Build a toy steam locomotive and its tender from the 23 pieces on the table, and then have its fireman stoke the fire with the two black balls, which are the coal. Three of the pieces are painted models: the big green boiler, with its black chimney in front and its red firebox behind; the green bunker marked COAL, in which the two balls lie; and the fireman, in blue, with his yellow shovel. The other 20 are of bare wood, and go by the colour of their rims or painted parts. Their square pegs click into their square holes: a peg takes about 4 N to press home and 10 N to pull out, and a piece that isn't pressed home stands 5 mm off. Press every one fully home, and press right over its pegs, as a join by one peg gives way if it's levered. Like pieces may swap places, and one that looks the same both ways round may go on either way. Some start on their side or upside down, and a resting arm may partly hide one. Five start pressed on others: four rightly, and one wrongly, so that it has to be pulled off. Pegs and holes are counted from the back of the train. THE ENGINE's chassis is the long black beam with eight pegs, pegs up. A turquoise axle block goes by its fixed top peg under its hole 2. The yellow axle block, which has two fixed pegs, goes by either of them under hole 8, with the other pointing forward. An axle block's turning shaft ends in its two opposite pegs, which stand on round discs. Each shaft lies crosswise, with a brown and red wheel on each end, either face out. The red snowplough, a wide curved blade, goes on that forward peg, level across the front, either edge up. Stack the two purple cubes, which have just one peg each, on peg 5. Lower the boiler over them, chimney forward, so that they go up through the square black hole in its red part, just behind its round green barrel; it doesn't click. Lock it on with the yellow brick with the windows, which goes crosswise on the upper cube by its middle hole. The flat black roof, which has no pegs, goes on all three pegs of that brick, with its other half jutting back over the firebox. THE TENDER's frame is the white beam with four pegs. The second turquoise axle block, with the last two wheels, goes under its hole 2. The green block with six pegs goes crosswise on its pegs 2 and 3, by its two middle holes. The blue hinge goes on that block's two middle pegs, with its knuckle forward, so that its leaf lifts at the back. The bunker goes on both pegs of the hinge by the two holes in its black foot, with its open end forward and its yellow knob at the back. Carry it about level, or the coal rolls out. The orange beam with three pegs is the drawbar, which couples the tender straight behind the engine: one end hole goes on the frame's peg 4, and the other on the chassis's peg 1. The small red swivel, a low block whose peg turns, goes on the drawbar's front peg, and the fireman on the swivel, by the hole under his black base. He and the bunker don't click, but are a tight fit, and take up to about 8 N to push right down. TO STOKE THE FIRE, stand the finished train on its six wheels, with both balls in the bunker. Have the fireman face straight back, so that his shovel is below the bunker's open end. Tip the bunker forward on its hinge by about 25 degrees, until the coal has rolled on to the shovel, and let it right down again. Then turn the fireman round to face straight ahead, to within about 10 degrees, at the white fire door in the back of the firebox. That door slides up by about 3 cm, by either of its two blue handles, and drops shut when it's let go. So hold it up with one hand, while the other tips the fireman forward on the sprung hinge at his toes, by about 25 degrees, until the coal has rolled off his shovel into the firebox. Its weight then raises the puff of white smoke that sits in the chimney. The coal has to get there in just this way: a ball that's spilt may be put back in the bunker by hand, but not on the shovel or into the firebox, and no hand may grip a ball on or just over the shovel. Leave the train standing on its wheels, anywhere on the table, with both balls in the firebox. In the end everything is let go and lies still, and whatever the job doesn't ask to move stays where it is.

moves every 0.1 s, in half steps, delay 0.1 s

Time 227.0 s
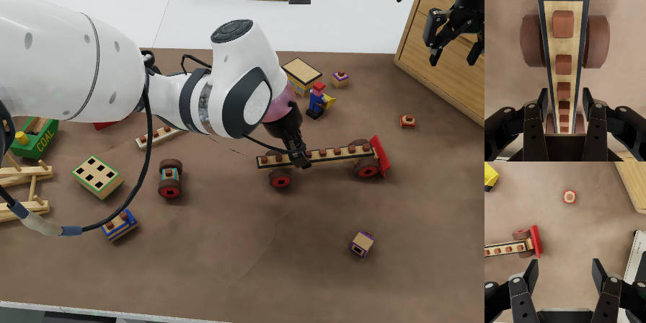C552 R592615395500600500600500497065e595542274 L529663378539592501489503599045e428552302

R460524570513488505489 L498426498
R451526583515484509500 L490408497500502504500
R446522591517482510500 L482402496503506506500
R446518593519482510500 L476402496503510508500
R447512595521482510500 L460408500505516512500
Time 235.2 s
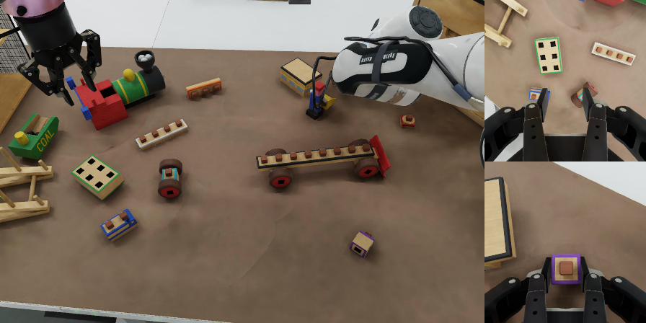C552 R559672454475582552590500543033e589577314 L423615380499600500567501574045e407537261

R502500498500500500468
R502500498500500500468
R502500498500500500468
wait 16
R499456494498498498490
R499416492498496498490
R494390474493480495490
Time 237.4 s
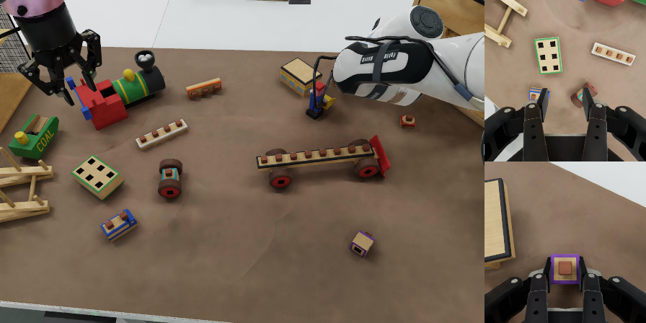C552 R559671455475581553590500543032e589576313 L423615380499600500567501574045e407537261

R488382455489466491490
R483394427487454489490
R483410405487450487490
R482434391487452489490
R481452385489456489490
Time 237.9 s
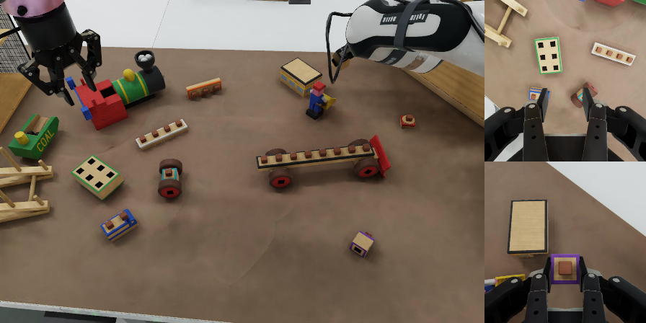C552 R555651448467584544579498562032e592566307 L423615380499600500567501574045e407537261

R482464389489462491490
R482472387491464493490
R480476387491464495490
R479476383492464497490
R488480411492476499490
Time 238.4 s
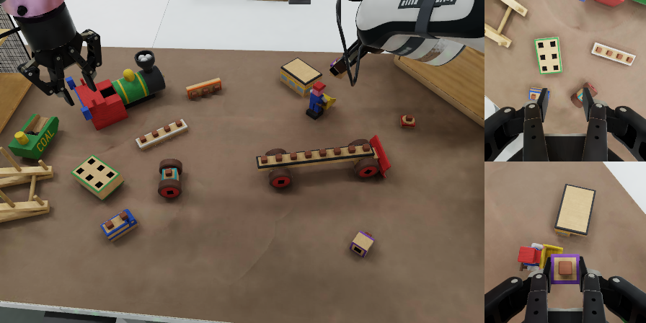C552 R549646431462587532561497579032e595557298 L423615380499600500567501574045e407537261

R490480411494476499490
R487482407494474501490
R480482395494470501490
R488484415494476501490
R488484411496476502490
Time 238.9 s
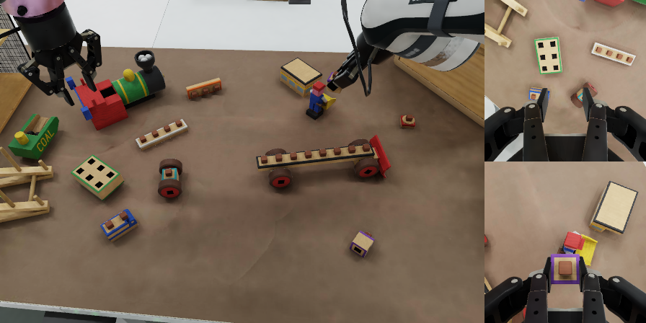C552 R545644416457587523546499589032e596551290 L423615380499600500567501574045e407537261

R485486407496472502490
R483488399496470504490
R480490393496466504490
R478492390497464506490
R483492401499466506490
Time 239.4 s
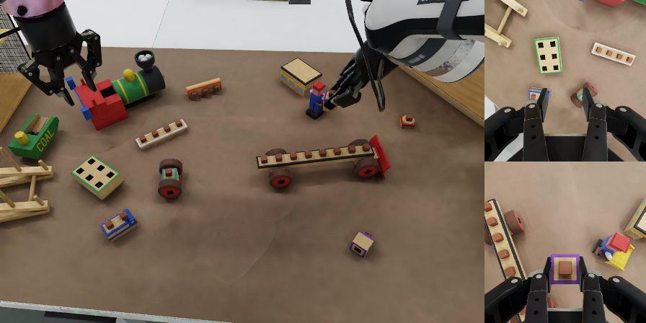C552 R540644401452587513528500596032e596546282 L423615380499600500567501574045e407537261

R483496403499462508490
R484500409501462510490
R487498429501468508490
R491502443501468510490
R492504453501468512490
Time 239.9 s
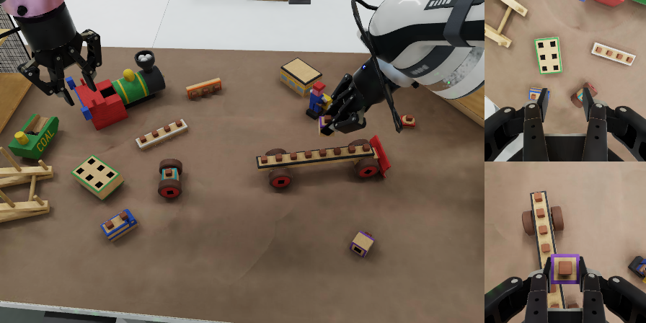C552 R536647385447585502504500600032e595544277 L423615380499600500567501574045e407537261

R492504461501470512490
R496508474499480510490
R497510486499490508490
R496510496499496506490
R494510501497498506490
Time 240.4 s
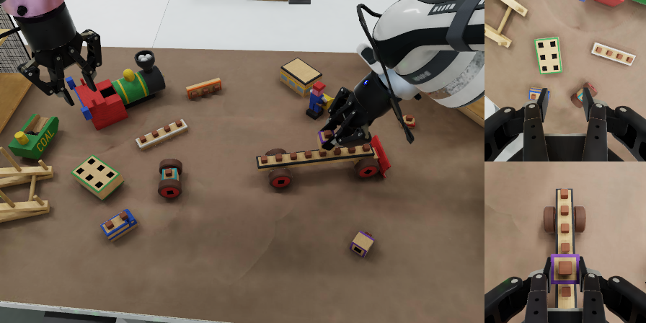C552 R536650379445583495490499599032e596543277 L423615380499600500567501574045e407537261

R494510505
R495510509
R495512511
R495506513
R495500513
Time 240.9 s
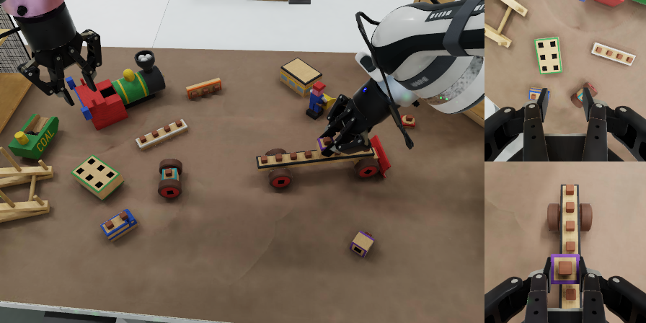C552 R536654377444583493488500599032e596544278 L423615380499600500567501574045e407537261

R495496514
R495492514
R495492514
R495492514
R495494513
R495494511
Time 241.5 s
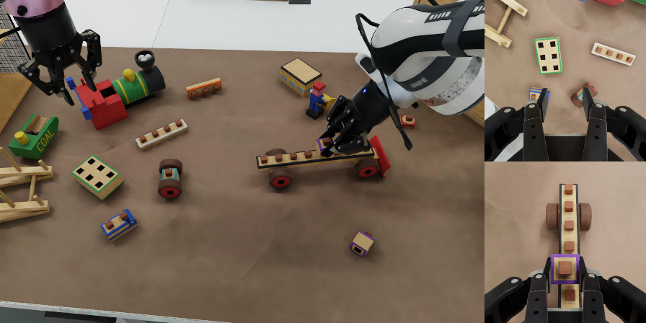C552 R536654378443582493489500599032e596544279 L423615380499600500567501574045e407537261

R497494508
R497496508
R497498506
hold
hold
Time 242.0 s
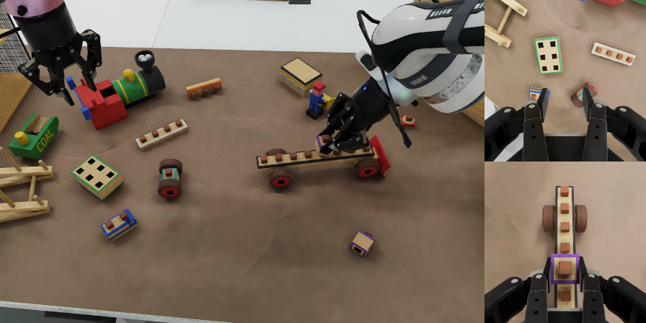C552 R535654379442582494490500599032e596545279 L423615380499600500567501574045e407537261

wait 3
R502498496
R502498496
R502498496
R502498496
R502498496
R502498496
R504500496
R504500496
R504502496
R504502496
R502502496
R502504496
R502504496
R502506496
R502506498
R502506498
R502508498
R502510498
R502510498
R502510500
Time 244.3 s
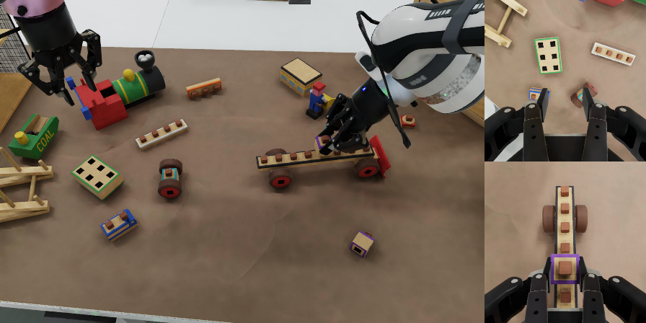C552 R535654379442581494489500599032e597545280 L423615380499600500567501574045e407537261

R502510502
R502508504
R502508504
R502508504
R502508504
R502508504
R502508504
R500508504
R500508502
R500508502
R500508502
R500508502
R500508502
R500508502
R500502502
R500496504
R500496504
R500496504
R500498504
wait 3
R498500502
R498500500
R496498500
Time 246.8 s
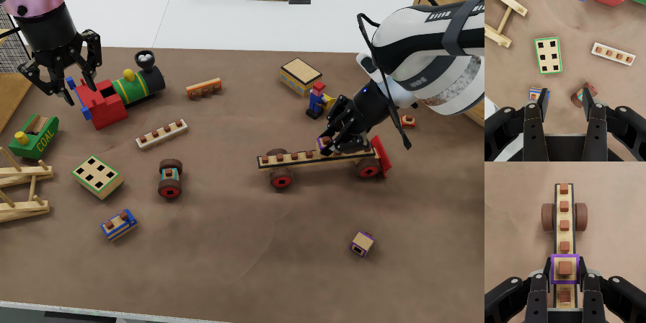C552 R536655379442581494490500599032e597545280 L423615380499600500567501574045e407537261

R496496500
R496496500
R496500500
hold
hold
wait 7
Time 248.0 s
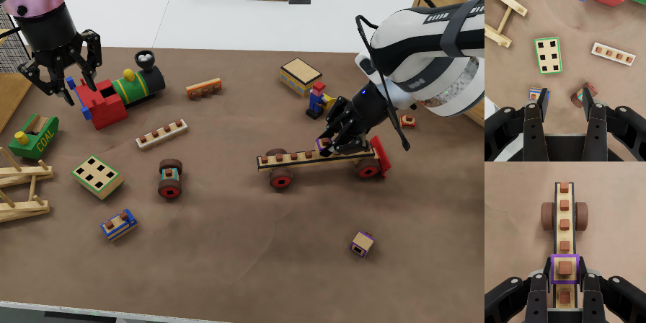C552 R535656379442581494489500599032e597545281 L423615380499600500567501574045e407537261

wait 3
R506510499
R510520499
R512530501502500498490
R514536501502500496490
R518542500501500492490
R520546498501500490490
R520548498501500490490
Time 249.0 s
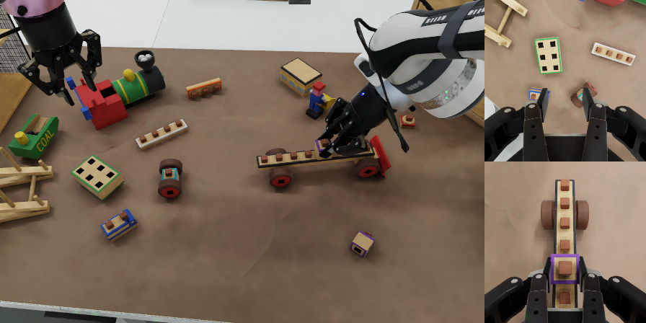C552 R535657380442582494489500599032e597546282 L423615380499600500567501574045e407537261

R520548498501502492490
R520548498501502492490
R520548498501502492490
R520548498501502492490
R514530499500502496490
R508514497500502500490
R508514497
R508514497
R508514497
R508514497
R508514497
R508514497
R508514497
R508514497
R508514497
R508514497
R508514497
R508514497
R508514497
R504506498
R500498498500500500490
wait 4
R500498498500500500514
R500498498500500500514
R500498498500500500514
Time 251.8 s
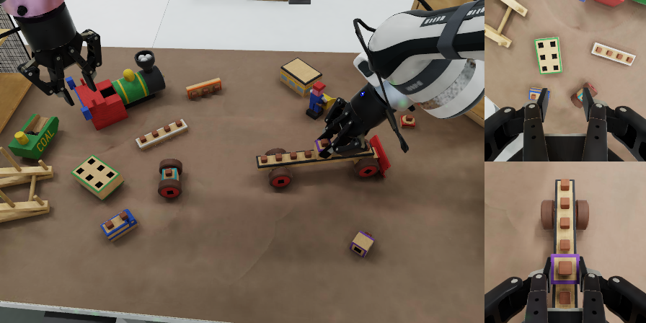C552 R535657380443582494489499599034e597546282 L423615380499600500567501574045e407537261

R502498498500500500509
hold
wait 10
R502458498
R502418498
R506412481498486500500
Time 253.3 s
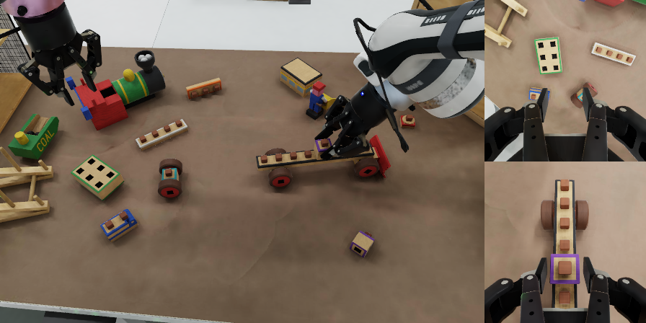C552 R535656380443582494488499599046e597545281 L423615380499600500567501574045e407537261

R511418465496474498500
R522446438494464499508
R533474421494458499507
R532492429494464499507
R537502422494466499500
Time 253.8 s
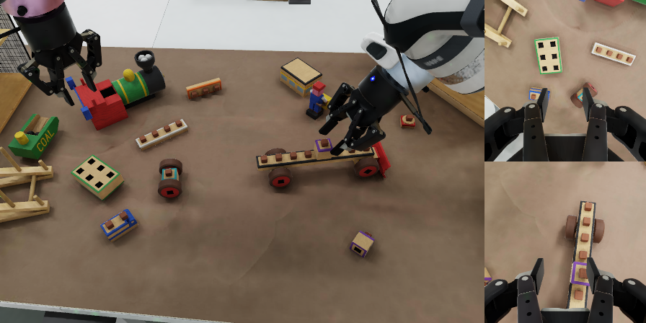C552 R537644372444581484472500596053e596542274 L423615380499600500567501574045e407537261

R538506412494466499500
R541506400494464501500
R535504422496474498500
R537506420496474500500
R538508414496472500500
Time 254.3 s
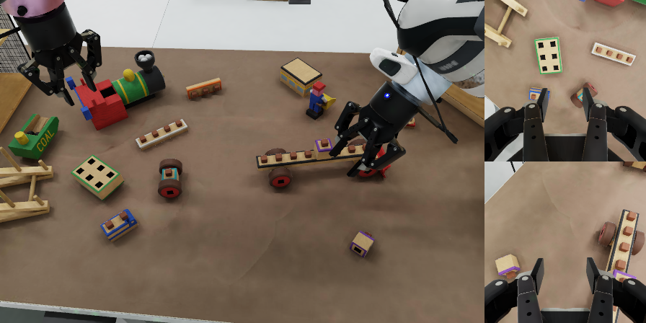C552 R541645358446579471454501589053e596541270 L423615380499600500567501574045e407537261

R541512402494468503500
R537510422496476500500
R537516422496474502500
R538520416494470505500
R538522416494468505500
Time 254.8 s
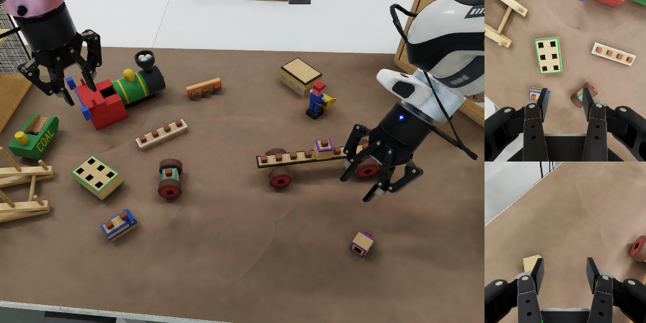C552 R545648345448576461440501580053e595540267 L423615380499600500567501574045e407537261

R535532426495466507500
R531536439495468507500
R526536451493470507500
R521532464493476507500
R516530478494484505500
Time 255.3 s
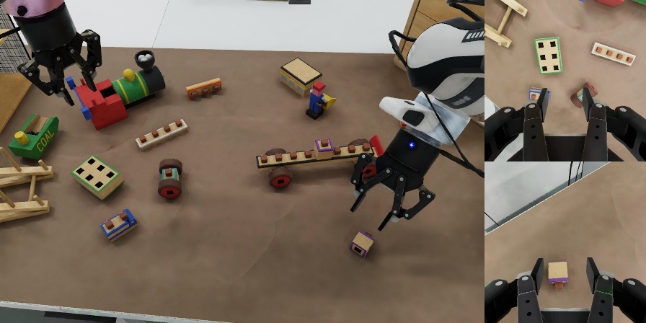C552 R550653333453573450427499568053e595540266 L423615380499600500567501574045e407537261

R511530489494490503500
R512528495496494500500
R510528499496494498500
R510528501
R508530503
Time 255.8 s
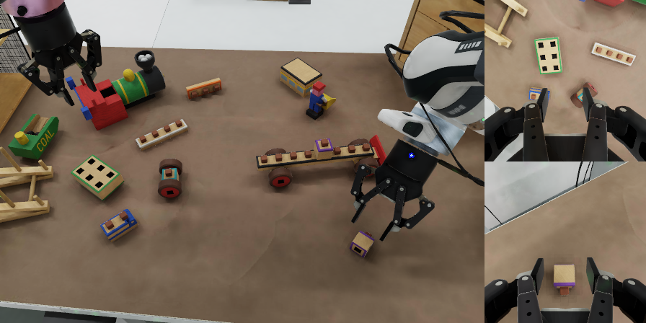C552 R550657330453570446424499565053e596541270 L423615380499600500567501574045e407537261

R509530505
R509526505
R507520505
R507516505
R507512505
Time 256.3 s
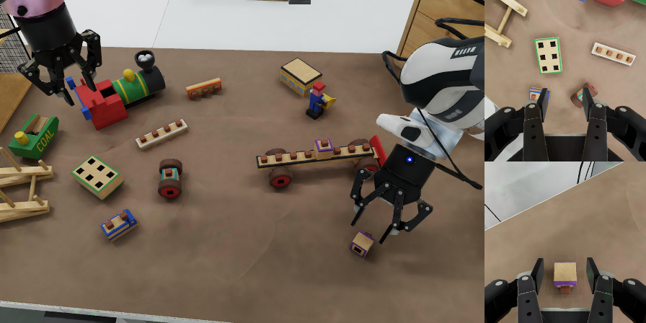C552 R550660330453570446424499565053e597541272 L423615380499600500567501574045e407537261

R507510505
R507510505
R504510504
R502506504
R498502504
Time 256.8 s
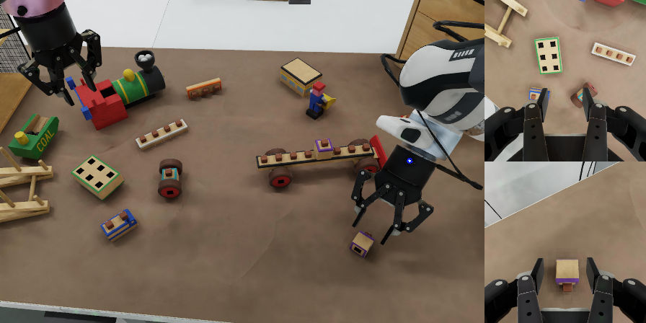C552 R552661330455571446423500564053e597542272 L423615380499600500567501574045e407537261

R498500504
R496498504
R498496504
R498498502
hold
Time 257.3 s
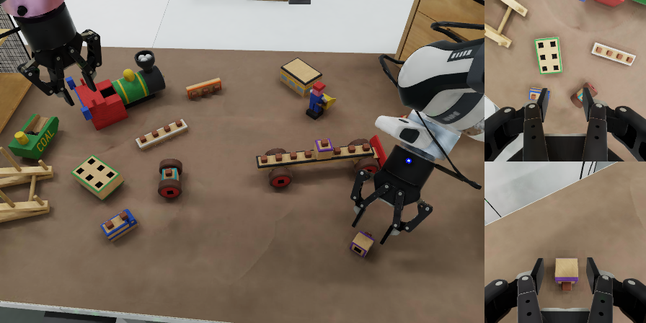C552 R551661331455571445423500564053e597542273 L423615380499600500567501574045e407537261

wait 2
R500516500
R500532500
R500534500
R500538498
R500538496
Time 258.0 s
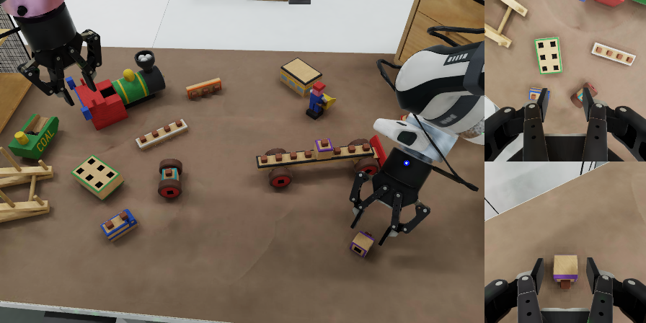C552 R551664331455571445423501564053e598543275 L423615380499600500567501574045e407537261

R500534496
R500530496
R500528496
R500520496
R499518494
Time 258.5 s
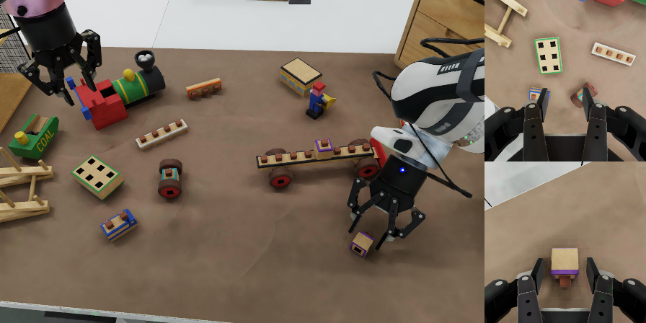C552 R551670332455570445423501564053e599545279 L423615380499600500567501574045e407537261

R499516494
R499516494
R501518494
R501516494
R501512494
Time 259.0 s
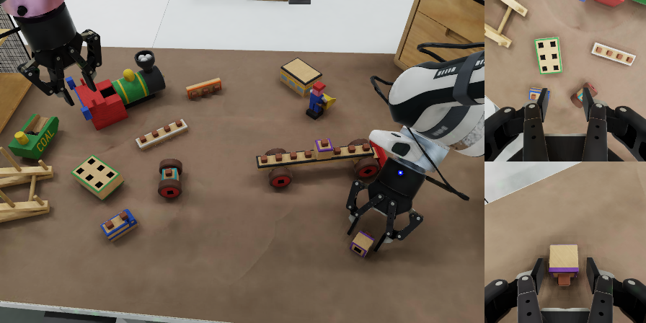C552 R551672332455570445423501564053e600545281 L423615380499600500567501574045e407537261

R501508492
R501506494
R501504494
R501504494
R501504492
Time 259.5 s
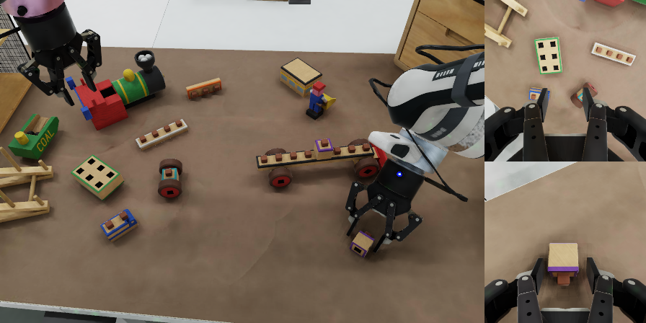C552 R551673332455570445423500564053e600546281 L423615380499600500567501574045e407537261

R503502494
R504500496502502500460
R504498498502502500460
R502496500502502500460
R502490500500502500465
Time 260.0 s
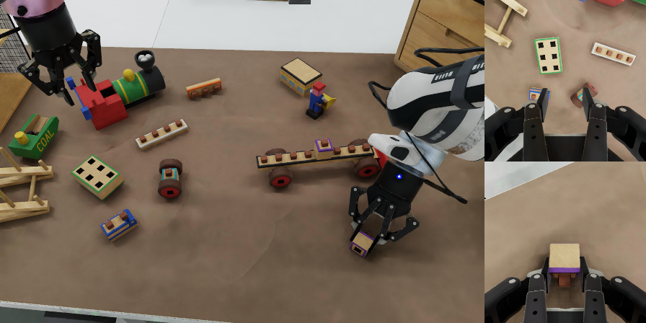C552 R551673331455571445423500563033e600546281 L423615380499600500567501574045e407537261

R500492500500502500468
R500492500500502500468
R500492498500502500468
R500492498
R500492498
R498492500
R498492500
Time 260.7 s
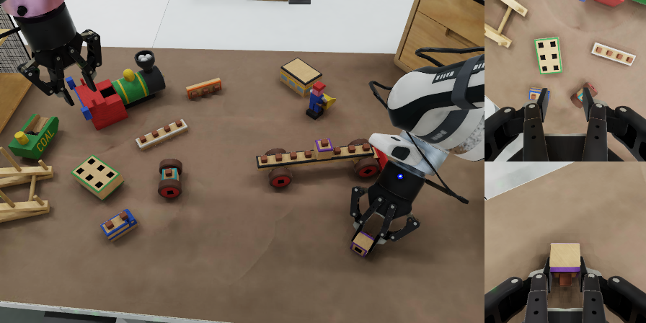C552 R551673331455571446423500564032e599545281 L423615380499600500567501574045e407537261

R498494500
R496496498
R496498498
R496498498
R496498500
R496498500
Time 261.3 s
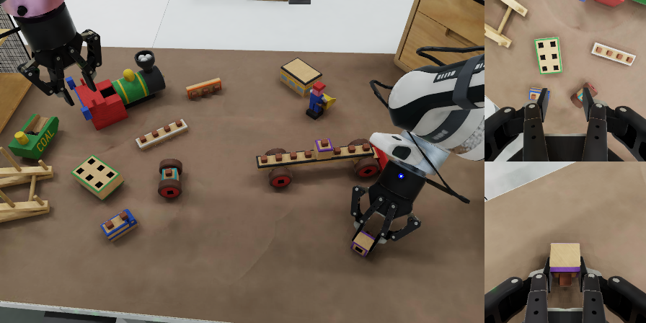C552 R552673331455571446423500564032e599545280 L423615380499600500567501574045e407537261

hold
hold
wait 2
R500458502
R500418502500500496490
R499400512506504481490
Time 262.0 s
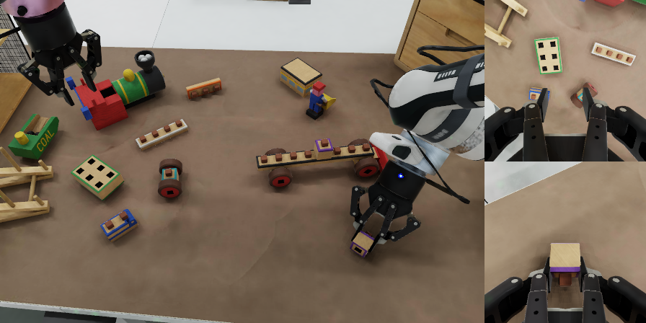C552 R551671331455570445423500564032e599544278 L423615380499600500567501574045e407537261

R500396522511506469490
R497408528516508456490
R499422528517506450490
R499438534517506446490
R500446542517508446490
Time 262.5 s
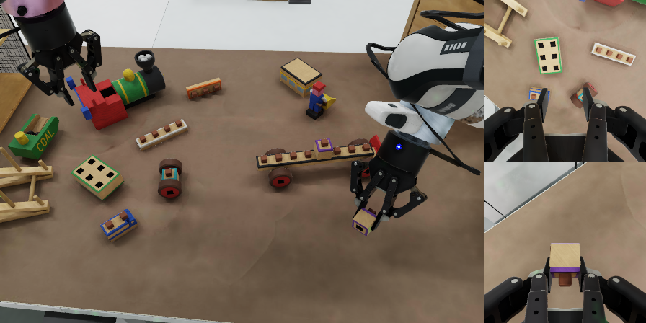C552 R549654334465581452428510569032e594540266 L423615380499600500567501574045e407537261

R499454554517510448490
R496458563519510450490
R493462571519510450490
R491466577521512450490
R488470583522512452490
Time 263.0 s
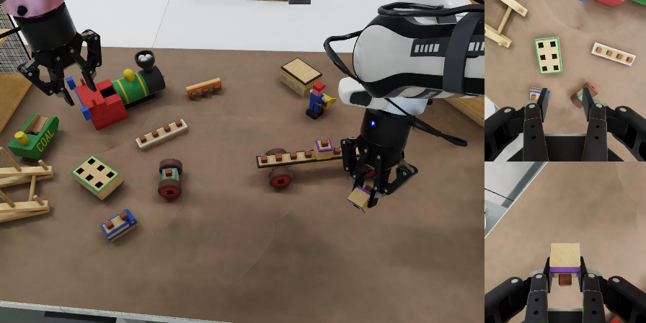C552 R548645341489592463439524576032e590539261 L423615380499600500567501574045e407537261

R482474588522512454490
R480480590522512456490
R478484592522512456490
R477488595522512458490
R475492595524514458490
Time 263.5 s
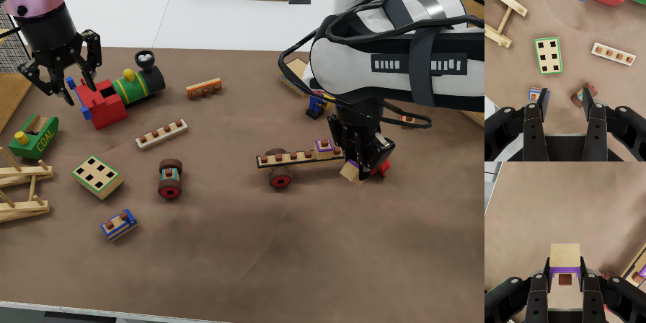C552 R546640352515596477454528584032e589540265 L423615380499600500567501574045e407537261

R473494595524514458490
R473496595526514459490
R470500593526514459490
R472502591529514461490
R474504587531514461490
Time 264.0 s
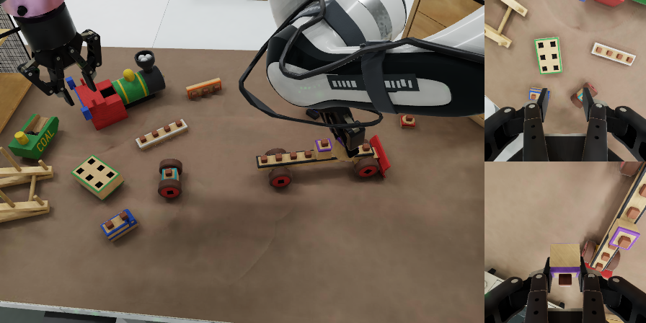C552 R544637364539592489469524592032e586544277 L423615380499600500567501574045e407537261

R476506585533512461490
R477508578533512461490
R479510572533512461490
R480512564535512463490
R481514560537510462490
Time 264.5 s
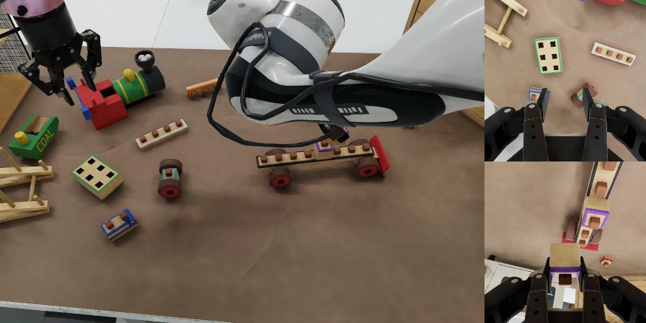C552 R542637373560580501481512597032e579551286 L423615380499600500567501574045e407537261

R483522550528506473490
R484526540519504484490
R487528533509502493490
R493526533508500495490
R495524531506498495490
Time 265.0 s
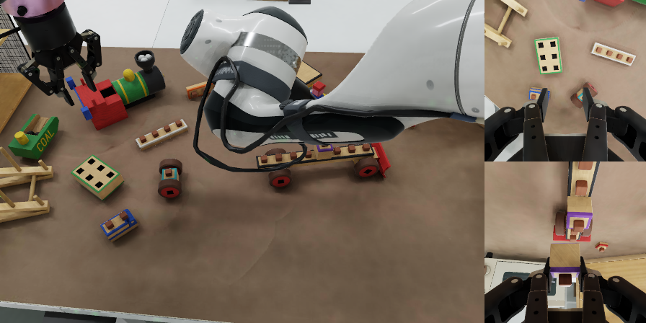C552 R541640376570571507487503599032e574555290 L423615380499600500567501574045e407537261

R491526529506498497490
R489524529506498497490
R488520527506496497490
R489516529506496497490
R487514529506496497490
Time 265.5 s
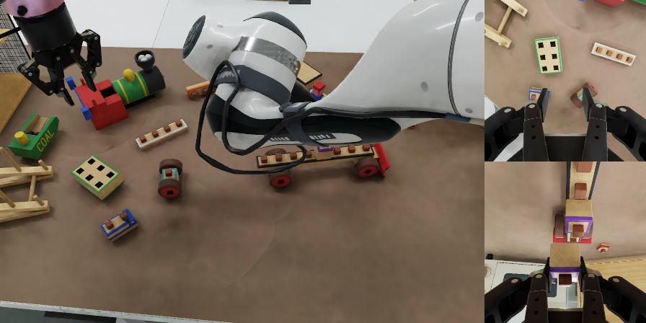C552 R541642377571571506488503599032e573556292 L423615380499600500567501574045e407537261

R486512527506496497490
R486512527506496499490
R488512523
R490510519
R493506513
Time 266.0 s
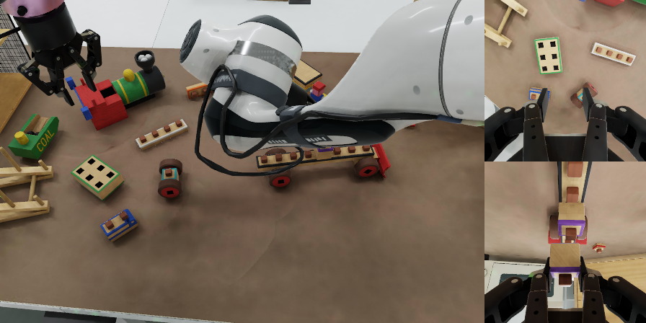C552 R540643379571570509486501599032e572557293 L423615380499600500567501574045e407537261

R497502506
hold
hold
hold
R502498498
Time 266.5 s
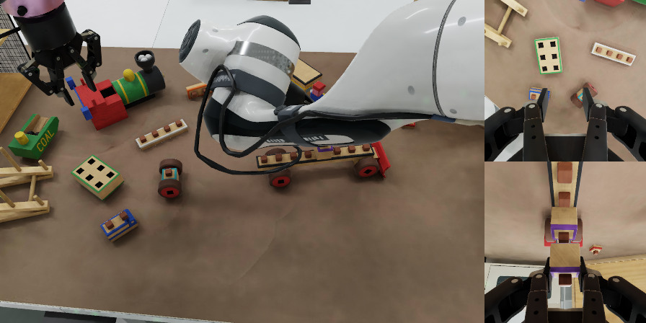C552 R539644381571570510486500599032e572558294 L423615380499600500567501574045e407537261

R502498498
R502498498
R502498498
R502498498
R502498498
R502498498
R502500498
R500502498
R500502498
R500500498
R502500498
R502500498
R500500498
R500500498500502500490
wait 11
R500500498498504500490
R500502498
hold
R498504500
R496504500
R496506500
